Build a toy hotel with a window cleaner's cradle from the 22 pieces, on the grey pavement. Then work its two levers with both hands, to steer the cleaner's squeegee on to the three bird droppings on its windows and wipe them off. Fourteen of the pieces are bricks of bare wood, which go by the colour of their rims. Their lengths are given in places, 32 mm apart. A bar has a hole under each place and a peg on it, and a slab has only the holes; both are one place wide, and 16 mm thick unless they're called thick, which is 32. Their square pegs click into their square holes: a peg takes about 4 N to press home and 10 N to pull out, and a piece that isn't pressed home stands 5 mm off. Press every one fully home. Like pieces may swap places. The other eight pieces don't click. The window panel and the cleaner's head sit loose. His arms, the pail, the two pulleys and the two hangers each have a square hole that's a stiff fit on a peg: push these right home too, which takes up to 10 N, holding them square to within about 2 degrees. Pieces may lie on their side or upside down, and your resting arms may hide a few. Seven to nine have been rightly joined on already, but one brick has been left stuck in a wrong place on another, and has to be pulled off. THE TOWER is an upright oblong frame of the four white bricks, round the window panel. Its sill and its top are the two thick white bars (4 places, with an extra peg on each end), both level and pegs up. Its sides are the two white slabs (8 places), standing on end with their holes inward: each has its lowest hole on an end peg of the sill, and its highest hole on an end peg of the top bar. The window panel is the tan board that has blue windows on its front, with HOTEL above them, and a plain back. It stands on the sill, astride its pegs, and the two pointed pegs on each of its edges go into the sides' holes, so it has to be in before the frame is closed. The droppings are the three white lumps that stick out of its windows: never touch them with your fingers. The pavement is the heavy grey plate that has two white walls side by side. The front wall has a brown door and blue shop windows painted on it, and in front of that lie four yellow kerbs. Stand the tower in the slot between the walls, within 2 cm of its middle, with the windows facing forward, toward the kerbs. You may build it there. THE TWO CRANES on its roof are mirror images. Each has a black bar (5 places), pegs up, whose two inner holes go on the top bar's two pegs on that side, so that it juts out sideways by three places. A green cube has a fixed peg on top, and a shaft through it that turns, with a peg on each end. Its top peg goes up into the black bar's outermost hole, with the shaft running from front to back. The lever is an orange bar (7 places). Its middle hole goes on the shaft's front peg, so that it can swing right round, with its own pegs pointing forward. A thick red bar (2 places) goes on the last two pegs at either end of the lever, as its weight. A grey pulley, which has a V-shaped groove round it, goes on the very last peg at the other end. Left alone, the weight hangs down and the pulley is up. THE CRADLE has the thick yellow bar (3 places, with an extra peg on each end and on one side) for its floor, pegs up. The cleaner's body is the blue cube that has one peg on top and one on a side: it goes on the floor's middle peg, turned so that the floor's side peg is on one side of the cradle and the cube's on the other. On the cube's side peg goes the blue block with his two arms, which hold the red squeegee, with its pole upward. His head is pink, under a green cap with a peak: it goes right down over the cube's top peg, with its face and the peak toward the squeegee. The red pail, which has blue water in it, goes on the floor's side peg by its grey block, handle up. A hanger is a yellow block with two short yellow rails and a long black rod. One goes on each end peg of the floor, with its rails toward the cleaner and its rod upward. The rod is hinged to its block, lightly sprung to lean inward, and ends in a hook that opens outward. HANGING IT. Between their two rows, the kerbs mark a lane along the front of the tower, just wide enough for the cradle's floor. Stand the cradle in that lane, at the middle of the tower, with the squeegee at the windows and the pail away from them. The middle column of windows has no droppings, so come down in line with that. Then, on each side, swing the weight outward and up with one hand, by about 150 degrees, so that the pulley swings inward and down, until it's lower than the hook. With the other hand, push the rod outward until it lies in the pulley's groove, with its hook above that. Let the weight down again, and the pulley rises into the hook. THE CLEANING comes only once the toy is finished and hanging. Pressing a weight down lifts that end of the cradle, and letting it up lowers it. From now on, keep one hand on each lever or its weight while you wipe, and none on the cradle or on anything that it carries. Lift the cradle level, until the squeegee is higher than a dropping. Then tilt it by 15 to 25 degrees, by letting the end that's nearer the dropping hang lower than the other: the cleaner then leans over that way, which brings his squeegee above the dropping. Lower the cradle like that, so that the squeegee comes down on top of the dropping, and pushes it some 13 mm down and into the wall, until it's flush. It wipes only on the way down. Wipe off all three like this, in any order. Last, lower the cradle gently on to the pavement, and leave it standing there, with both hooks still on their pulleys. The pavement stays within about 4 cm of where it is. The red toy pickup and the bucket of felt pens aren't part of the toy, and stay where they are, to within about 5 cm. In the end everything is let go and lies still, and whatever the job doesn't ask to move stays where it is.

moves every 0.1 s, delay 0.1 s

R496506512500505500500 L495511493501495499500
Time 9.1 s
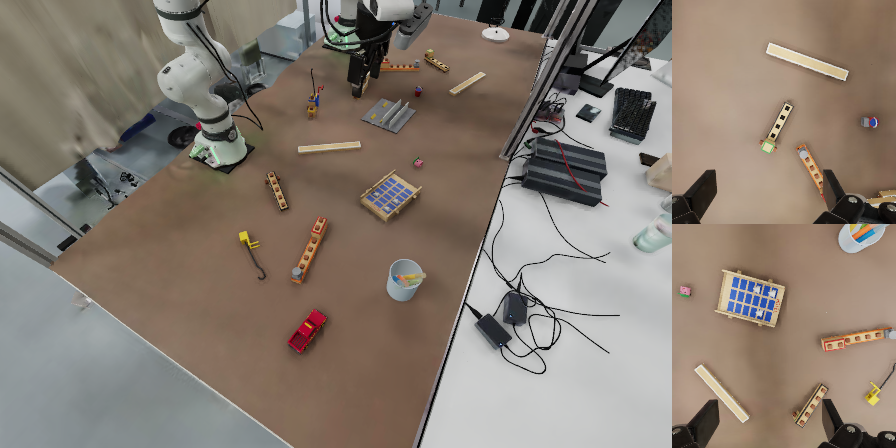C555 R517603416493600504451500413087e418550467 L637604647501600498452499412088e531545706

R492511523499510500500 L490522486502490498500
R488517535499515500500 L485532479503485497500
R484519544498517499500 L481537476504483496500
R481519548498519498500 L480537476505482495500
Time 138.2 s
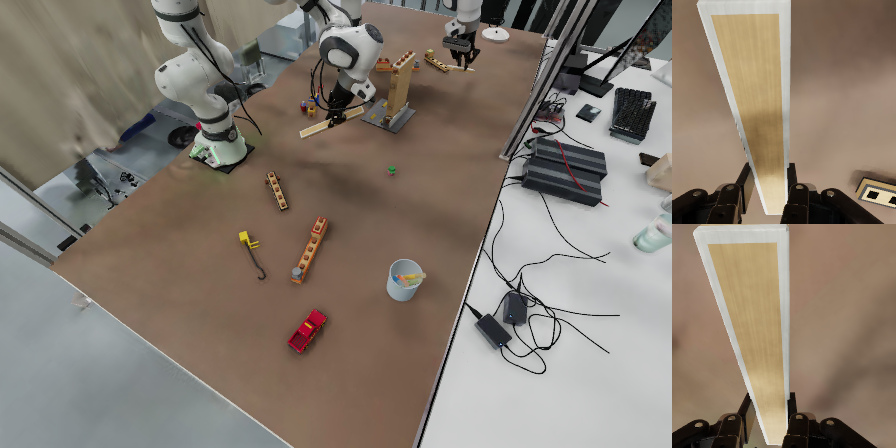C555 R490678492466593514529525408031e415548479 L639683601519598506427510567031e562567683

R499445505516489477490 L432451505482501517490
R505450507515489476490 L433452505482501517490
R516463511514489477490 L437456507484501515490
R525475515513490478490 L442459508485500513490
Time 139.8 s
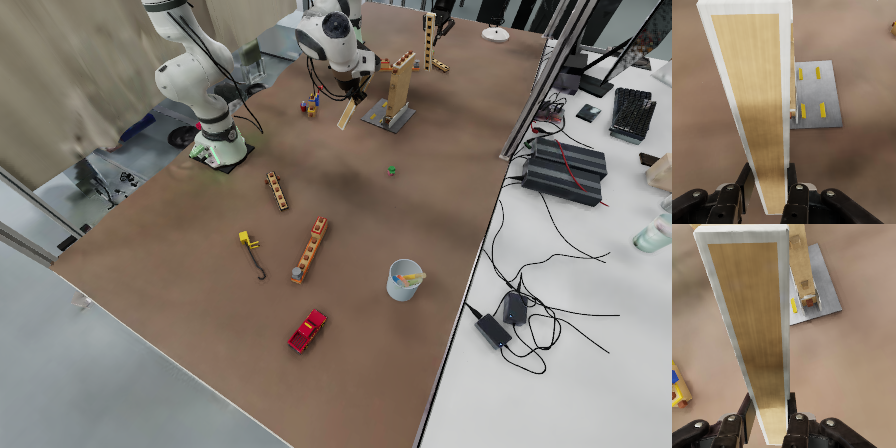C555 R516664501519586547569522431031e403545487 L595655589470581449418505556031e541549699

R544494524511492481490 L474523476487500511490
R546498524511492480490 L473524472488500511490
R549501525511492478490 L472524469488500510490
R545501523510493480490 L476518472489500508490
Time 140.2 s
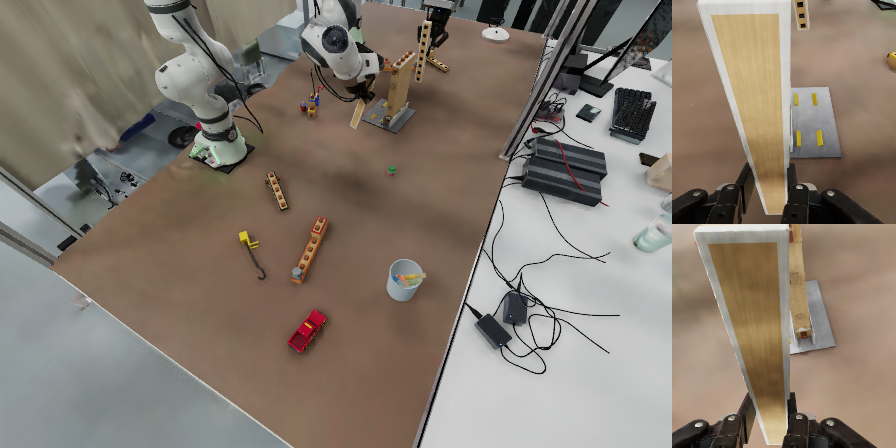C555 R526665505531578555577513437031e409546482 L587664581460569440417500556031e550553697

R547504527509493480490 L478512472492500505490
R551505530509493480490 L481506473494500503490
R545502528508494483490 L484501478496500501490
R542501530507495486490 L482500477496500500490
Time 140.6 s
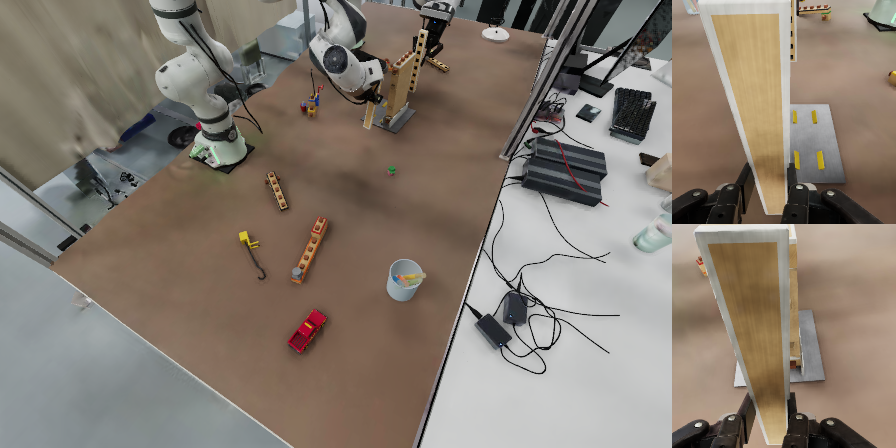C555 R533669509538570560581506441031e417548477 L583668575456563436417499555031e556557695

R539499531506497489490e531515491 L481501476
R533495527505498491490e523511496 L483500481
R530493528504498493490 L483501481
R528493526503499494490 L485501483
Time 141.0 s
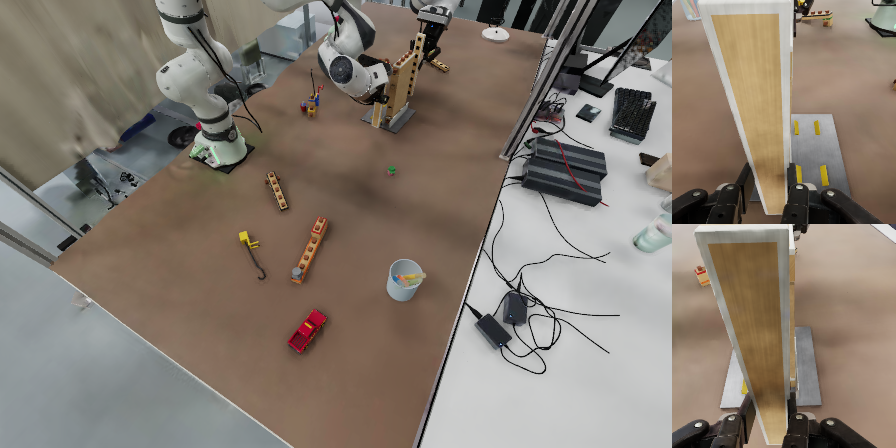C555 R539672514541566563582503443031e424552474 L580669569456562435417499555031e558559693

R527492524503499495490 L485500484
R524492520503499495490 L487500487
R522493519503499495490 L489499491
R521493517503500496490 L492498494
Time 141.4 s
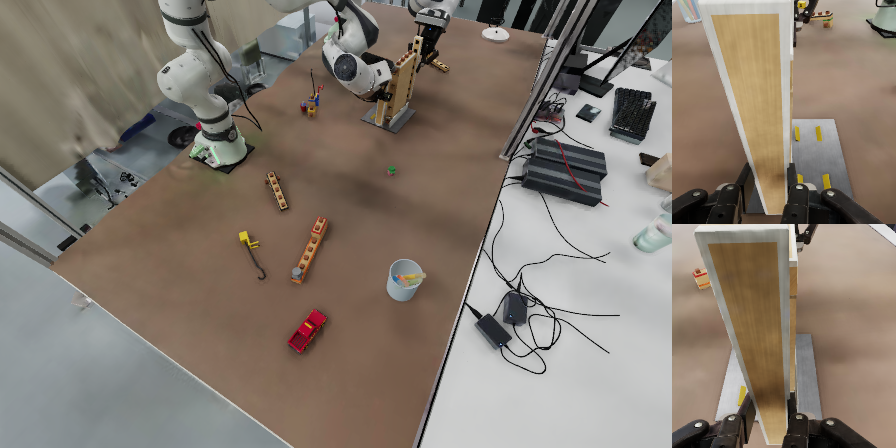C555 R543672519542565563583501444031e427554474 L577670565456562435417500556031e559560691

R520493518504500496490 L493497496
R520493519504500496490 L493497497
R520493519504500496490 L494498498
R520493518503499496490 L496498500
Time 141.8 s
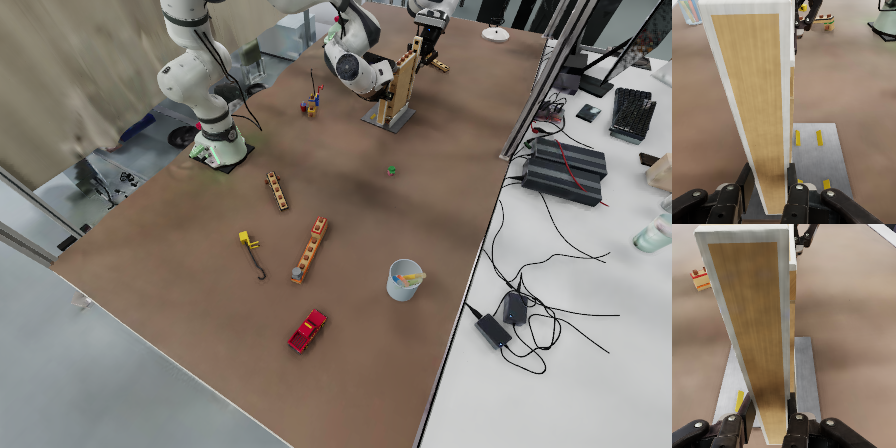C555 R545673521542565563583501444031e429555474 L576669564456561434417499555031e559561690

R518492516503499496490 L499499502
R516491514503499496490 L501499504
R514491512503499496490 L502499505
R513491512503499497490 L500500505
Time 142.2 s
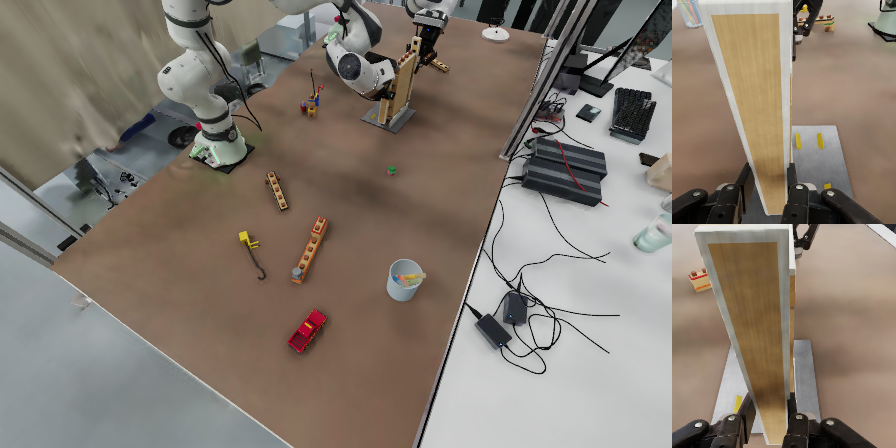C555 R546673522542565563583501444031e430555474 L576669563457561434416501555031e558560690

R513491512503499497490 L498500504
R513491511503499497490 L496501504
R511493510503500497490 L496501503
R508495507503500498490 L497501502
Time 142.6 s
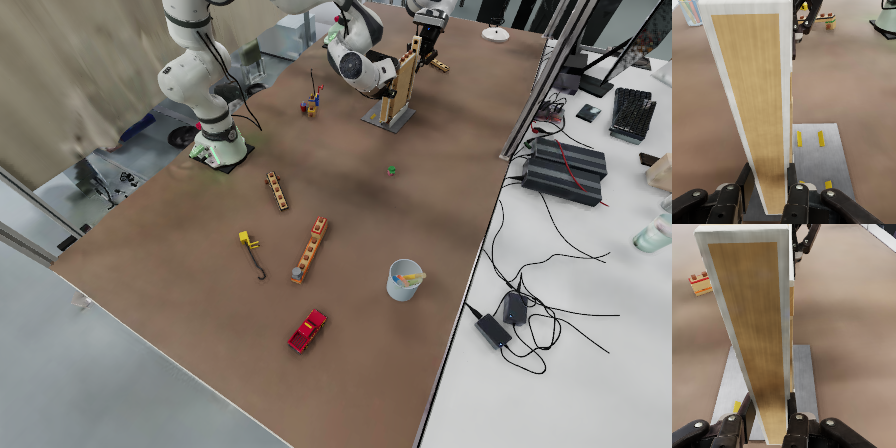C555 R548672524543564564583501444031e431556474 L576669564457562434416501555031e558560690

R504498503
hold
hold
hold
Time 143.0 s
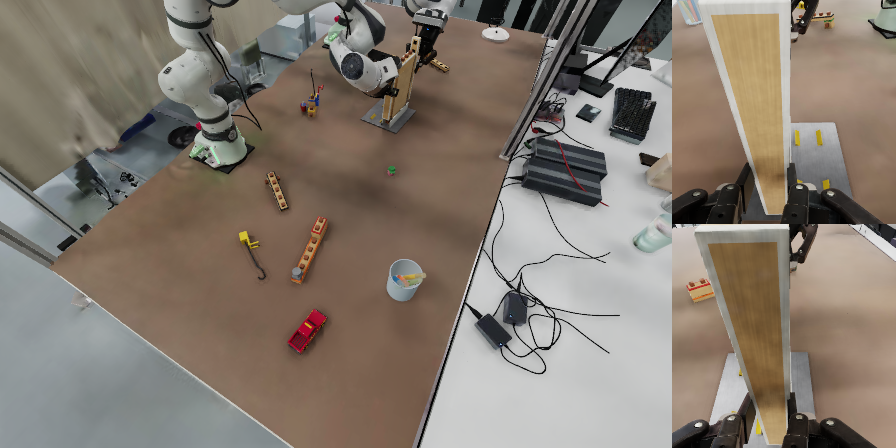C555 R550671525544562565583501444031e432556474 L576669564457562434417501555031e557560690

R498499501
R498499501
hold
hold
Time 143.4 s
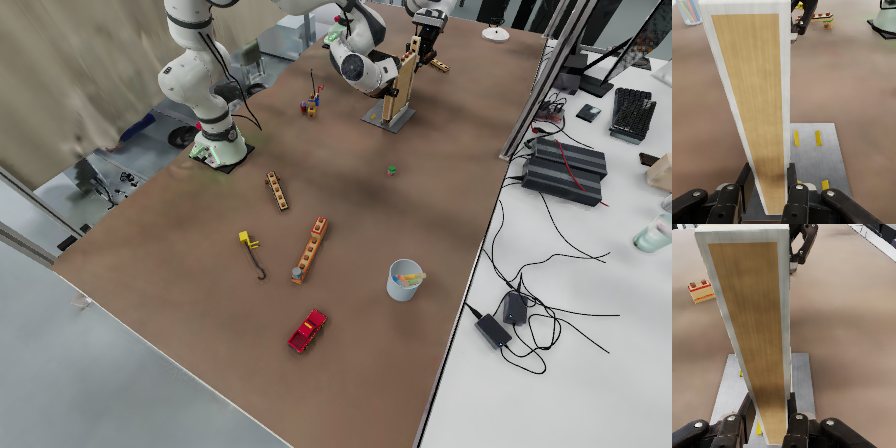C555 R549671525543562566583501444031e432556474 L575669564457562434417501555031e557560690

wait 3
R500502501500499500490 L501502499
R501506503500497500490 L500504498501499500490
R501506503 L500504498
R502506502 L500504498
R503508501 L500507498
R503511500 L500511498
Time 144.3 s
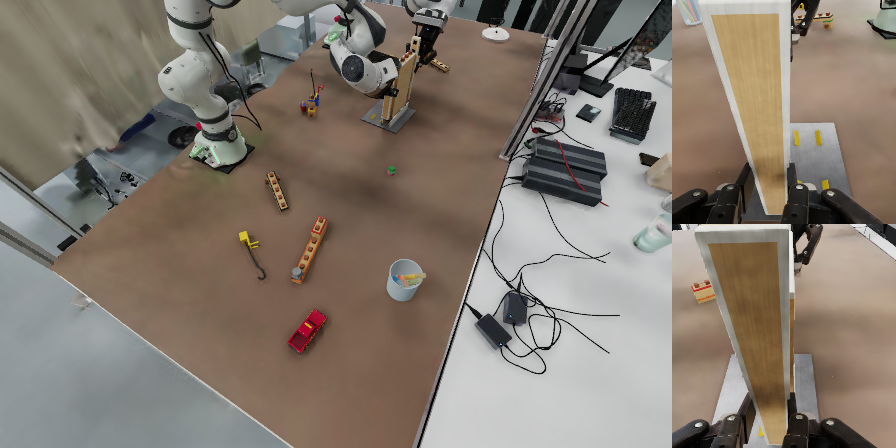C555 R549672526543561567584501445031e433557474 L575669564457562434417501555031e557560690

R503514500 L500514497
R503516500 L500517497
R504518500 L501520497
R504519499 L501521496
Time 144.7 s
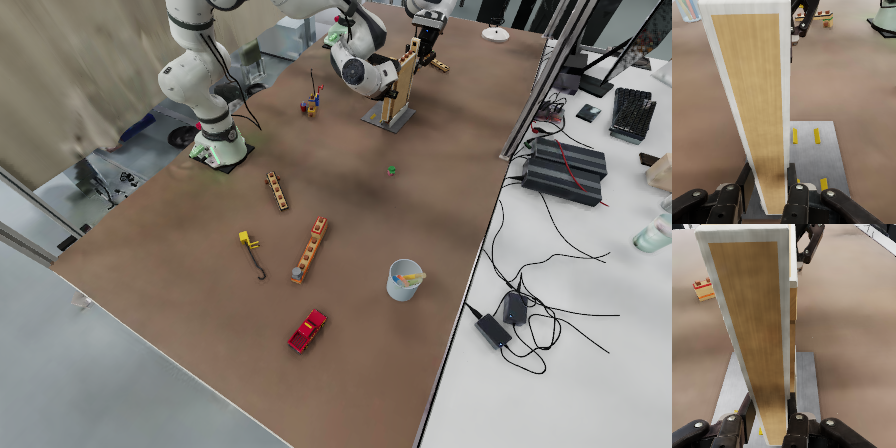C555 R549673526542561567584501446031e434558473 L575671565456562435417500555031e558560689

R503520499 L501518496
R503523498 L501517495
R502526498 L502516495
R501529497 L502515494
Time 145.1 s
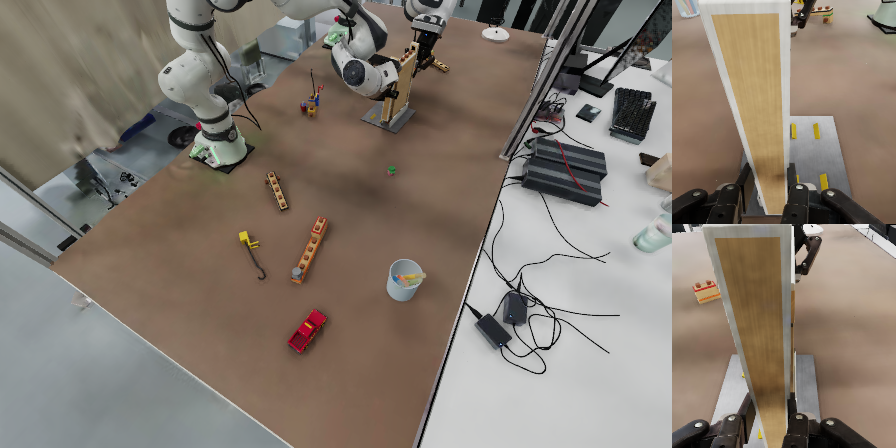C555 R549673527542560568584501446031e435558473 L575675565456562435417499555031e560562689

R500530497497500501490 L502513494
R499532496497500501490 L502513494
R499535496496500501490 L503513493
R498535496496500502490 L503512493
